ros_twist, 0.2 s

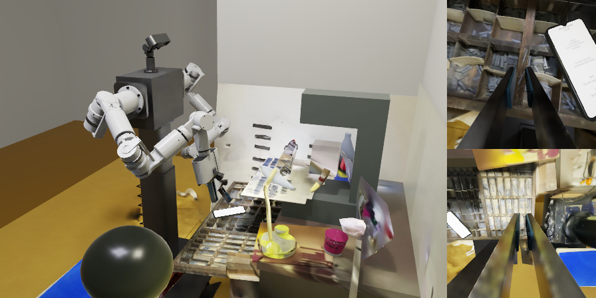R 444 -348 42, 21 -1 -98, -1 -100 0, 8. L 339 123 -212, 58 8 -81, 15 -99 1, 13. Camera 939 -1617 742, -32 88 -34, 94 34 0

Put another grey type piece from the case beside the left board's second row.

right_twist: {linear: {x: 0.000, y: 0.000, z: 0.000}, angular: {x: 0.00, y: 0.00, z: 0.00}}
right_gripper: {position: 0.006}
left_twist: {linear: {x: -0.006, y: 0.001, z: -0.008}, angular: {x: 0.00, y: 0.00, z: 0.00}}
left_gripper: {position: 0.013}
